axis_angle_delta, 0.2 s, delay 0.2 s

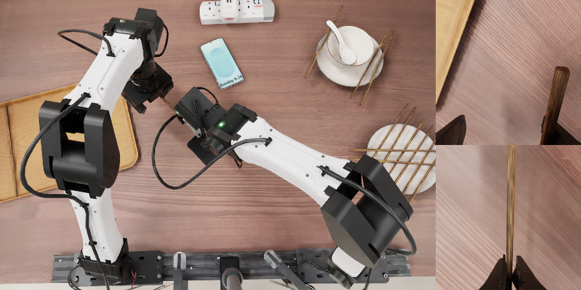R 274 47 85, 23 19 -95, 69 -73 2, 4. L 381 184 75, -9 4 -99, 69 -72 -9, 58. Camera 16 18 889, 30 1 -95, -1 -100 -1

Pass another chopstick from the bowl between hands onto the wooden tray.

right position: 0.0 1.2 0.8; rotation: 0.93 -0.11 0.36 2.1; gripper: 0.0
left position: -0.2 -1.6 1.4; rotation: -0.59 -0.80 0.11 4.3; gripper: 5.8
